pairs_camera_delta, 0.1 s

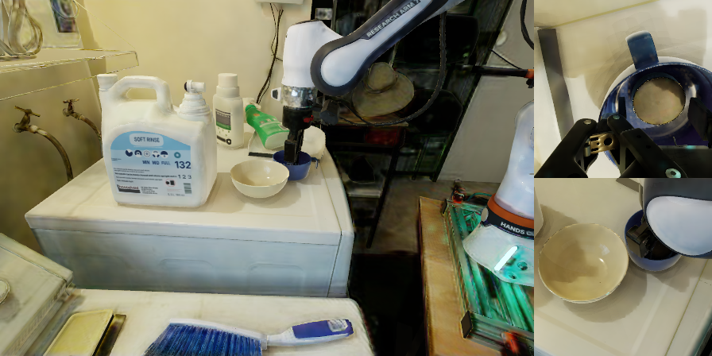R 72 -35 740, -3 88 48, -29 45 -84, 60. Camera 354, 4 -87 -49

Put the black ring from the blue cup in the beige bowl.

position x=+1 y=+3 z=+0 rotation rx=+0.2 ry=-0.2 rz=+0.4 grip=+1
